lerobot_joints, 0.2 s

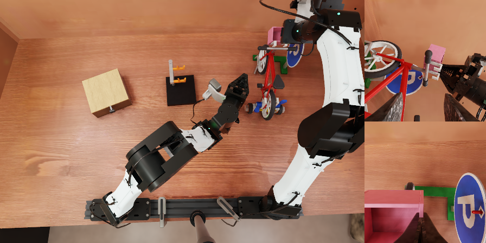R joints -8 124 123 -52 -4 -5, 553 -327 216, 60 -3 -80, -5 -100 0, 3. L joints -53 129 68 63 -25 -91, 409 -172 170, 89 -46 3, -2 3 100, 39. Camera 60 23 786, 32 2 -95, -1 -100 -2
{"right_j1.pos": -8.2, "right_j2.pos": 124.4, "right_j3.pos": 123.1, "right_j4.pos": -52.4, "right_j5.pos": -3.5, "right_j6.pos": -4.9, "right_grip.pos": 3, "left_j1.pos": -53.1, "left_j2.pos": 128.8, "left_j3.pos": 67.9, "left_j4.pos": 62.8, "left_j5.pos": -25.2, "left_j6.pos": -91.0, "left_grip.pos": 43}

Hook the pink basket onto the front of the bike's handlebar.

{"right_j1.pos": -8.2, "right_j2.pos": 124.0, "right_j3.pos": 121.7, "right_j4.pos": -51.4, "right_j5.pos": -3.3, "right_j6.pos": -4.8, "right_grip.pos": 0, "left_j1.pos": -53.1, "left_j2.pos": 128.8, "left_j3.pos": 67.9, "left_j4.pos": 62.8, "left_j5.pos": -25.2, "left_j6.pos": -91.0, "left_grip.pos": 44}
